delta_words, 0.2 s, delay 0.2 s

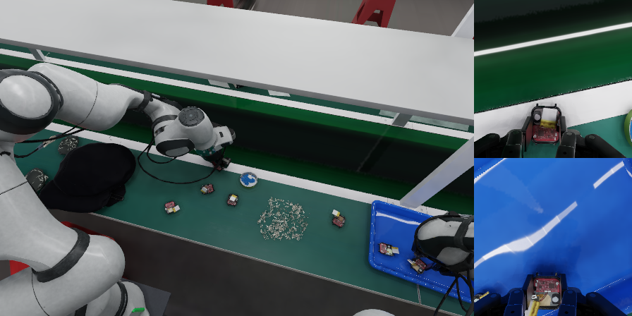R 579 846 203, 0 100 0, 65 0 -76, 35. L -72 853 578, 16 97 19, 88 -6 -46, 35. Camera 869, 0 81 58, 100 0 0

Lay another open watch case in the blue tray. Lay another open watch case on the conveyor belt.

R right 0 open 20 L up 1 away 6 tipaway 1 open 29
